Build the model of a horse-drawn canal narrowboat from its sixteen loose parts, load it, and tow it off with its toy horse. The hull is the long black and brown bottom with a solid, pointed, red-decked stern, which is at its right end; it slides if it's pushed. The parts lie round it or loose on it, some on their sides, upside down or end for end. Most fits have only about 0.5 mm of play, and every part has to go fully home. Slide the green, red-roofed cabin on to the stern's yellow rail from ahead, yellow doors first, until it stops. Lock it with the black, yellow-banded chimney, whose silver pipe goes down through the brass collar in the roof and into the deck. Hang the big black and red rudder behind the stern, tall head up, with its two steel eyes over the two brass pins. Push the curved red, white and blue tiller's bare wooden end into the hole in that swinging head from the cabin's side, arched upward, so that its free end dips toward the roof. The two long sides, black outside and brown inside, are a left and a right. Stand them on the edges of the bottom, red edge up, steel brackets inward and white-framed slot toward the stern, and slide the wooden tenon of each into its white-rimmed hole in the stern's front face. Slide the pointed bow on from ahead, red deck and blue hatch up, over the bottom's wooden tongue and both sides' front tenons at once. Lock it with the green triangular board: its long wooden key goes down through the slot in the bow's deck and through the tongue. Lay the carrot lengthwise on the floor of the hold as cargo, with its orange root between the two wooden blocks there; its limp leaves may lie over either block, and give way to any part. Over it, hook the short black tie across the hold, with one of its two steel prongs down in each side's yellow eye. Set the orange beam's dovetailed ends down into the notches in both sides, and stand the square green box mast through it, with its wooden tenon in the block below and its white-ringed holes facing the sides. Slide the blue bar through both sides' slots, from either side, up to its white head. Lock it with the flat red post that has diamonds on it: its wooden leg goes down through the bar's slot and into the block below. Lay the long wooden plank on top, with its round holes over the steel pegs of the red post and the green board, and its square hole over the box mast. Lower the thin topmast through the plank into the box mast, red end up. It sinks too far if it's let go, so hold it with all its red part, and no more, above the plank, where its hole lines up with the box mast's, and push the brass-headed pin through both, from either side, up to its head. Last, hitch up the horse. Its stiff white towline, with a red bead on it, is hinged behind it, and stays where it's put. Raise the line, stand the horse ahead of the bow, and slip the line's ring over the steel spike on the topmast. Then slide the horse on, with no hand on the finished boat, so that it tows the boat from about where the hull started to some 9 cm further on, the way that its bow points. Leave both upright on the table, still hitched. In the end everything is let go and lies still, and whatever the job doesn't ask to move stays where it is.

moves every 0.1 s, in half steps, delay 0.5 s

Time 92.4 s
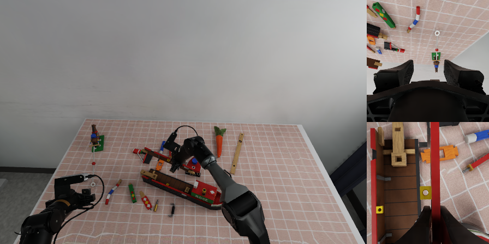C546 R489701373466591522543494590007 L407676329489572568401500485054

R494532496
R494514498
R494510498
R494510496
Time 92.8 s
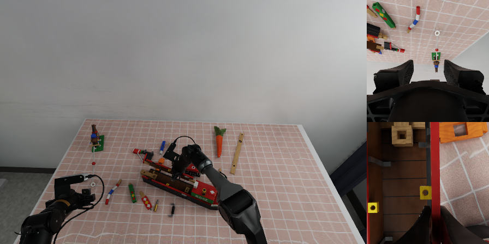C546 R490716370469594515541499591007 L407676329489572568401500485054

R494510496
R496508496
R498508496
R498506498
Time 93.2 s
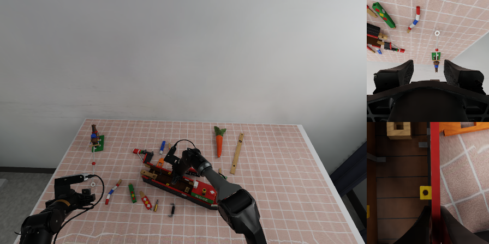C546 R490720370469594515541499591007 L407676329489572568401500485054

R498504498
R498504498
hold
hold
